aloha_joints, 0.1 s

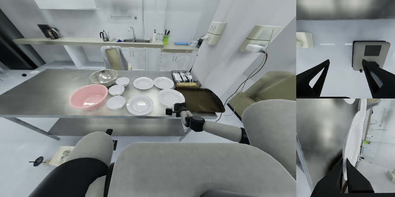R joints -13 67 -58 -132 -39 44 0, 477 -161 80, 86 14 -49, 49 7 87, 7. L joints 41 35 18 -121 14 66 -14, 253 351 -175, 15 1 -99, 0 -100 -1, 89. Torso joints 654. Base. Camera 67 61 582, 69 -2 -72, 0 -100 2
[0.718, 0.609, 0.312, -2.104, 0.242, 1.150, -0.253, 0.99, -0.226, 1.168, -1.006, -2.301, -0.686, 0.771, -0.001, 0.07, 0.654, 0.000, 0.000, 0.000]

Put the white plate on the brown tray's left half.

[0.718, 0.609, 0.312, -2.104, 0.242, 1.150, -0.253, 0.99, -0.228, 1.168, -1.006, -2.306, -0.690, 0.771, -0.001, 0.00, 0.654, 0.000, 0.000, 0.000]
